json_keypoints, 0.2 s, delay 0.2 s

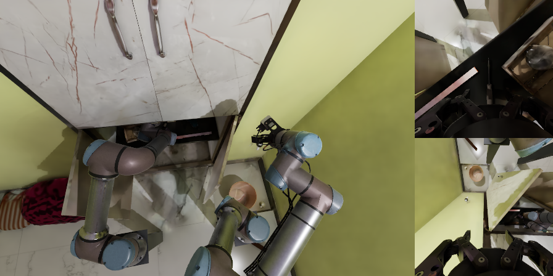R 380 -366 613, 49 1 -87, -2 100 0, 87. L 738 130 54, 14 -11 -98, 57 82 -1, 88. Camera 75 6 1399, 38 -14 -92, -16 -98 9
{"right": {"points": [320.8, -366.5, 717.6, 380.8, -419.3, 613.3, 378.5, -312.0, 612.9]}, "left": {"points": [721.2, 142.5, 172.3, 768.6, 174.1, 53.7, 707.3, 85.6, 54.5]}}

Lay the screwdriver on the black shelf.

{"right": {"points": [320.8, -366.5, 717.6, 380.8, -419.4, 613.3, 378.5, -311.9, 612.9]}, "left": {"points": [564.3, 136.8, 177.2, 611.9, 168.3, 58.8, 550.8, 80.1, 59.4]}}
